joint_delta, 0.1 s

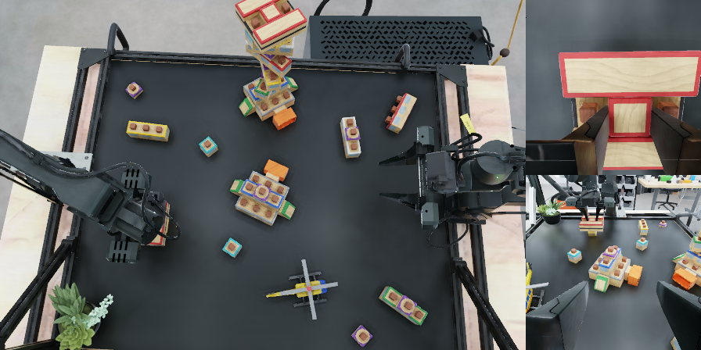R joints 0 14 22 -28 0 0, 2 -235 201, 1 94 -33, 100 -1 0, 57. L joints -24 76 43 -53 -3 -24, -82 265 60, 0 -9 -100, -100 1 0, 31. Camera -223 -13 959, 28 2 -96, 5 -100 0

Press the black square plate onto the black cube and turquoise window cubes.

R500500500500500500501 L501500509487502502469
